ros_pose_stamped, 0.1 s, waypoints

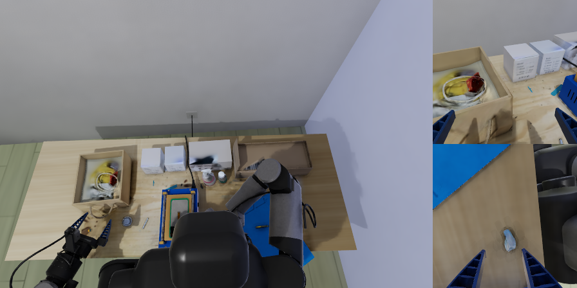R 145 -65 77, -1 -7 -100, -99 17 0, 38. L 242 421 196, 91 -34 -25, -34 -94 3, 101. Camera 32 -46 1205, 45 -3 -89, -7 -100 -1
right_pose: {position: {x: 0.1445, y: -0.0647, z: 0.0768}, orientation: {x: 0.645, y: -0.763, z: 0.024, w: 0.030}}
right_gripper: {position: 0.0381}
left_pose: {position: {x: 0.2416, y: 0.4212, z: 0.1961}, orientation: {x: 0.781, y: -0.129, z: 0.599, w: 0.116}}
left_gripper: {position: 0.1010}

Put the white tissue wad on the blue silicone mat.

right_pose: {position: {x: 0.1415, y: -0.0579, z: 0.0769}, orientation: {x: 0.644, y: -0.765, z: 0.004, w: 0.005}}
right_gripper: {position: 0.0376}
